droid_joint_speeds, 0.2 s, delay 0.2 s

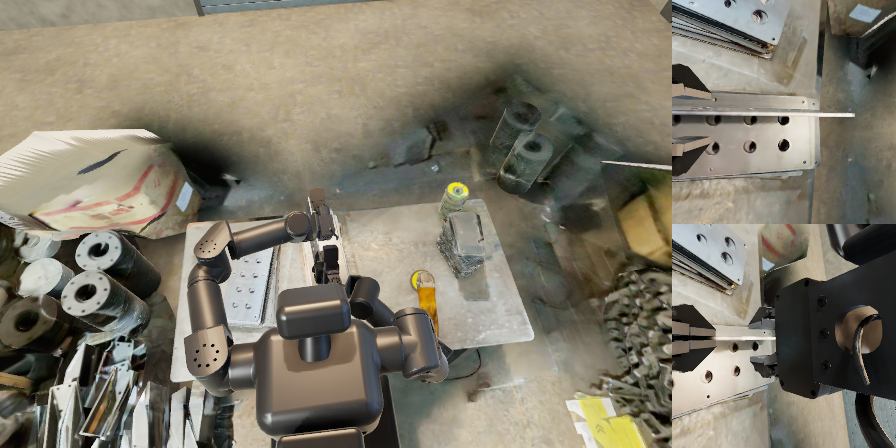R joints -2 -20 36 -136 -53 42 -60, 404 -22 188, 86 17 -49, 10 -98 -16, 4. L joints -84 16 -93 -88 148 10 87, 489 -18 190, 32 14 -94, 11 -99 -11, 36. Camera -185 -43 1363, 52 -3 -85, -10 -99 -2

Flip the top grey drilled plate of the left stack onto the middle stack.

[0.31, -0.20, -0.38, 0.02, -0.28, -0.45, 0.56, 1.00, -0.01, 0.63, 0.22, -0.62, 0.00, -0.02, -0.25, 0.64]
